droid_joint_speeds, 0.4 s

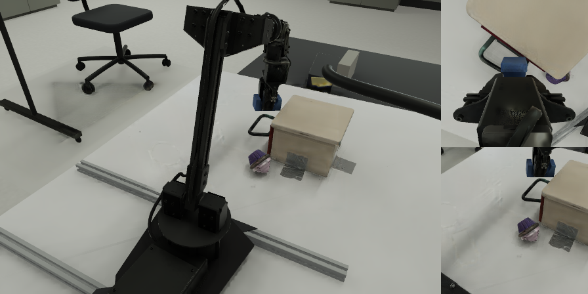R joints 5 16 0 3 75 56, 353 34 121, -4 4 -100, -80 -60 1, 29. Camera -289 -205 497, 70 39 -60, 49 -87 1

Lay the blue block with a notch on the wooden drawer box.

[-0.52, 0.11, -0.21, 0.00, 0.14, -0.53, 0.69]
